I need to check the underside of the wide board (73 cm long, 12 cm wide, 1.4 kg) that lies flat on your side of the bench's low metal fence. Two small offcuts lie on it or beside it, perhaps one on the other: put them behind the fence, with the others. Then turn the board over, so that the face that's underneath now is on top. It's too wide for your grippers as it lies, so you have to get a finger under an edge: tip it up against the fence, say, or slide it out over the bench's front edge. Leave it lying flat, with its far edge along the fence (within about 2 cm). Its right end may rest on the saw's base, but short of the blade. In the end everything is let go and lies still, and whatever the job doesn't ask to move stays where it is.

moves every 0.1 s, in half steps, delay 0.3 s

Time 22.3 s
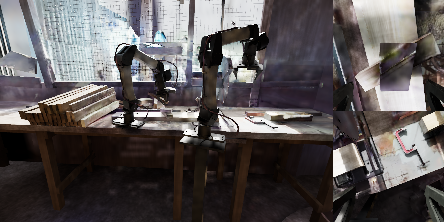C515 R611515479520588543591499459090 L497560523525597497479503402090

L498508484492506501500
L498508484492506501500
L498508484492504501500
L498508484492504501500
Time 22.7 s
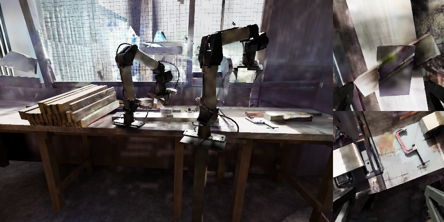C515 R611515479520588543591499459090 L498561522525597496475502403090

L498506484494504502500
L498504488494504502500
L496502491
L496502495
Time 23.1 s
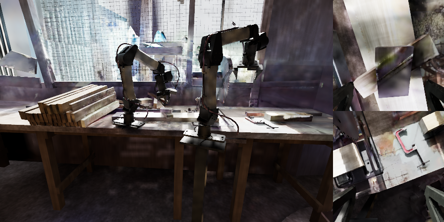C515 R611515479520588543591499459090 L499562521525597495474501403090

hold
hold
hold
hold
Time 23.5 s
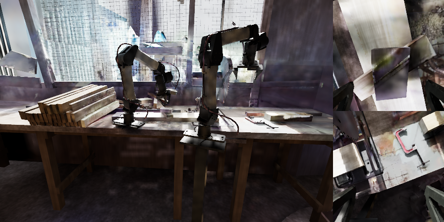C515 R611515479520588543591499459090 L499562520525597493473500404090

hold
L500518500
L499532498
L502532499
L508528505
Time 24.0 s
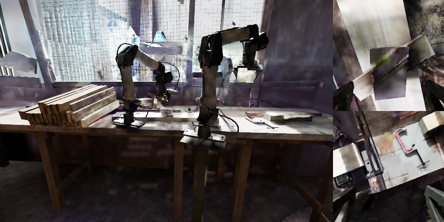C515 R611515479520588543591499459090 L498562520525597492473499404090

L515522511507502495500
L512522510505502496500
L512520508505502496500
L512516508505500496500
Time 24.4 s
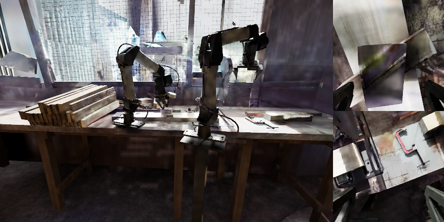C515 R611515479520588543591499459090 L497567518522597490473497404090

L512516508505500496500
L512516508
L509516507
L509510507
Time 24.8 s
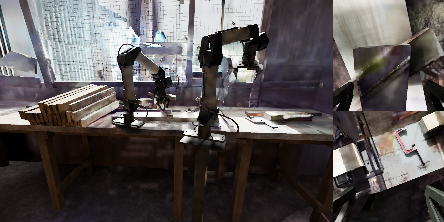C515 R611515479520588543591499459090 L497571518523597490472497404090

L509504507
L509500507
L508500505
L508500505
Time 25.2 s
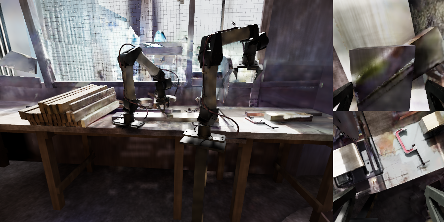C515 R611515479520588543591499459090 L497573518523597491472497404090

L506502504
L503502503
hold
hold
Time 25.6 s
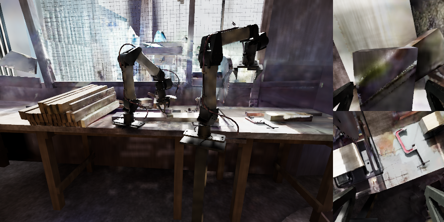C515 R611515479520588543591499459090 L498573519524597491472498404090

hold
hold
L498500501500500500460
L498500501500500500460
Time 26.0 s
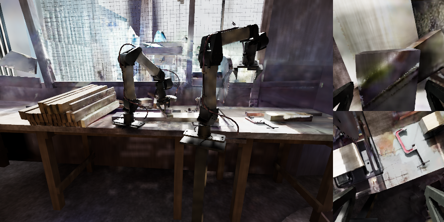C515 R611515479520588543591499459090 L498573519525597492472499404090

L498500501500500500460
L498500501500500500460
L498500501500500500460
L498500501500500500460
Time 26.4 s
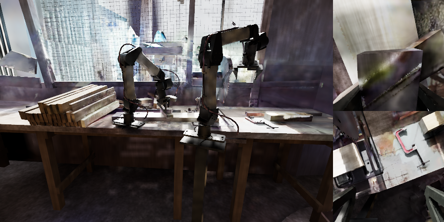C515 R611515479520588543591499459090 L498573519525597492472499404057

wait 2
L502476512500484500490
L506452521500468500490
L516448543502454499490
L525448565504446499490
